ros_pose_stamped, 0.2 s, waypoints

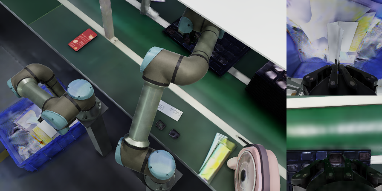R 685 133 72, 0 0 -100, 6 100 0, 48. L -156 688 -490, -5 57 -82, -100 -9 0, 2. Camera -274 -411 1418, 34 32 -89, 69 -73 0
right_pose: {position: {x: 0.6855, y: 0.1325, z: 0.0721}, orientation: {x: -0.029, y: -1.000, z: 0.002, w: 0.002}}
right_gripper: {position: 0.0478}
left_pose: {position: {x: -0.1560, y: 0.6881, z: -0.4904}, orientation: {x: -0.704, y: 0.645, z: 0.219, w: 0.201}}
left_gripper: {position: 0.0022}

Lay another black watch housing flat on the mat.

right_pose: {position: {x: 0.6820, y: 0.1335, z: 0.0795}, orientation: {x: -0.029, y: -1.000, z: 0.001, w: 0.000}}
right_gripper: {position: 0.0264}
left_pose: {position: {x: -0.1522, y: 0.6862, z: -0.4963}, orientation: {x: -0.703, y: 0.646, z: 0.221, w: 0.201}}
left_gripper: {position: 0.0423}
